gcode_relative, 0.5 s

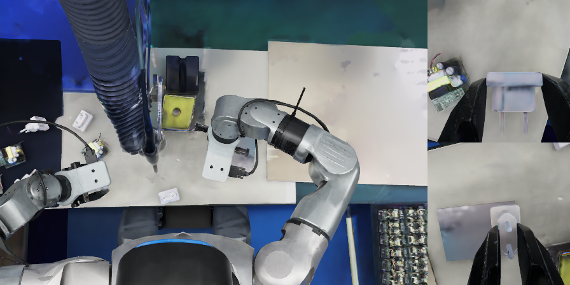R 198 -71 69, -33 7 -94, 24 97 -1, 13. L 147 174 44, 13 -47 -87, -95 -30 2, 42. Camera 142 -4 857, 10 -8 -99, -1 -100 8

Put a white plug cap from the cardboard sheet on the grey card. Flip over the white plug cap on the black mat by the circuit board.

T1 G91 G1 X-0.8 Y1.8 Z-10.4 A0.0 B0.4 C0.8 S0.0
T2 G91 G1 X0.6 Y-10.2 Z-2.5 A9.3 B2.7 C-17.3 S0.0
